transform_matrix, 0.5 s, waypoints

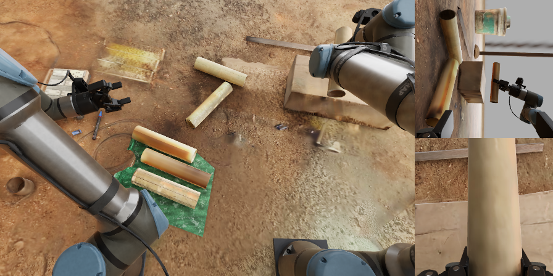R 651 -445 218, 40 -10 -91, -27 -96 -1, 48. L 549 311 172, 34 -94 0, 0 0 100, 87. Camera 72 -4 825, 42 2 -91, 2 -100 -2
right matrix: 0.875 -0.265 0.404 0.651 -0.244 -0.964 -0.104 -0.445 0.417 -0.008 -0.909 0.218; gripper: 0.048
left matrix: 0.939 -0.002 0.344 0.549 0.344 -0.005 -0.939 0.311 0.004 1.000 -0.004 0.172; gripper: 0.087

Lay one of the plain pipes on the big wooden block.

right matrix: 0.758 -0.553 0.344 0.618 -0.505 -0.833 -0.226 -0.584 0.411 -0.003 -0.911 0.203; gripper: 0.009
left matrix: 0.939 -0.002 0.343 0.549 0.343 -0.003 -0.939 0.311 0.003 1.000 -0.003 0.172
